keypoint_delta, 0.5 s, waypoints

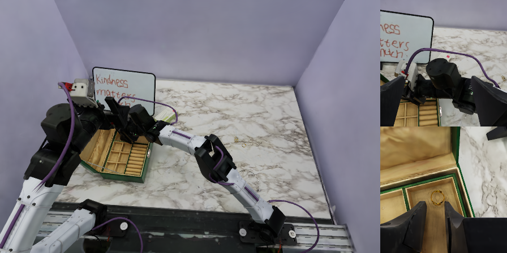R -269 840 533, -82 50 29, 34 1 94, 26. L -219 536 442, 25 14 96, 95 -23 -22, 87. Camera 900, 2 82 57, 100 -3 0

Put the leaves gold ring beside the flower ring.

R568437494498488521499485511 L500500500
